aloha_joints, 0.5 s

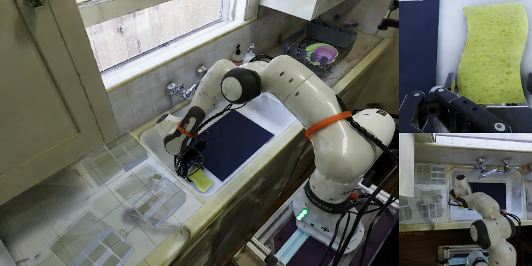R joints 0 70 14 -87 -22 125 24, 486 108 -174, -46 -14 -87, -6 99 -13, 88. Camera -49 565 868, 51 -46 -73, -67 -74 0
[-0.003, 1.224, 0.243, -1.514, -0.388, 2.189, 0.423, 1.00]

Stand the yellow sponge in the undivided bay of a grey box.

[-0.005, 1.214, 0.244, -1.529, -0.388, 2.191, 0.425, 1.00]
